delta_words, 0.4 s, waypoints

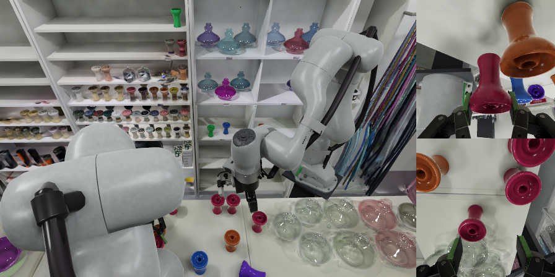R 164 779 537, 16 99 2, -10 0 100, 80. L -178 817 379, 46 78 -43, 68 -1 73, 55. Camera 1136, 0 65 76, 100 0 0

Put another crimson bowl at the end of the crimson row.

R right 37 down 18 near 28 tipnear 2 ccw 10 tipleft 8 open 1 L right 75 up 23 away 86 tipnear 3 ccw 20 tipright 4 close 40
